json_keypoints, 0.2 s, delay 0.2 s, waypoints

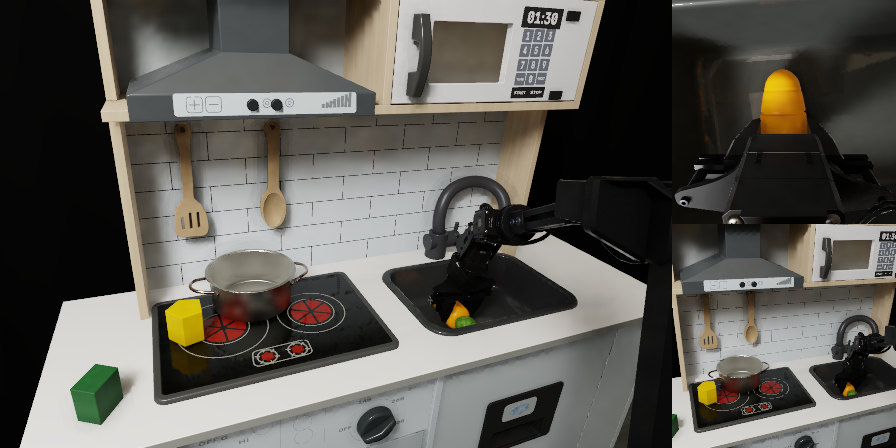R 357 -116 34, 28 -4 -96, -11 -99 1, 35. Camera -94 294 419, 84 -38 -40, -40 -92 4
{"arm": {"points": [322.7, -111.4, 148.5, 359.7, -88.9, 33.3, 353.5, -143.7, 33.8]}}

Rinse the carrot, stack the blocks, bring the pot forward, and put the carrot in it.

{"arm": {"points": [322.6, -111.1, 143.9, 358.4, -93.7, 28.5, 353.2, -138.1, 28.9]}}
